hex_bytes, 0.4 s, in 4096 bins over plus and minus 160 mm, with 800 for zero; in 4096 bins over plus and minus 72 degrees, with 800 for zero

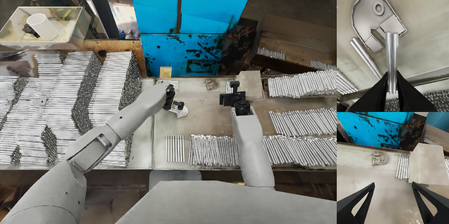R 365 720 432, 11 63 77, 98 -17 1, 89. L -17 788 379, -2 100 -1, -34 -2 -94, 20. Base. Head 0 66. Camera 840, -1 91 40, 100 1 0

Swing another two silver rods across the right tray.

8008008008008008000316F845189580F80B5BCD94800800800800800
